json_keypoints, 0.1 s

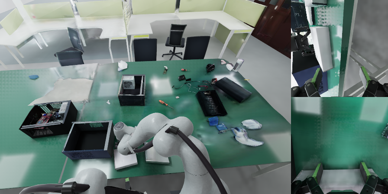R 409 104 4, -1 0 -100, 17 -99 0, 88. L 140 72 26, 86 14 -50, -49 -8 -87, 88. Camera -45 -58 1095, 69 -3 -73, -7 -100 -2
{"right": {"points": [409.8, 103.5, 123.7, 399.8, 156.8, 3.9, 417.7, 50.7, 3.5]}, "left": {"points": [37.4, 54.8, 86.0, 113.8, 67.4, -20.3, 166.5, 75.9, 73.1]}}

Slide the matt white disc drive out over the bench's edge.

{"right": {"points": [384.1, 93.0, 134.5, 374.8, 145.2, 14.2, 392.5, 39.1, 14.9]}, "left": {"points": [37.4, 55.1, 86.0, 113.9, 67.4, -20.3, 166.6, 75.9, 73.2]}}
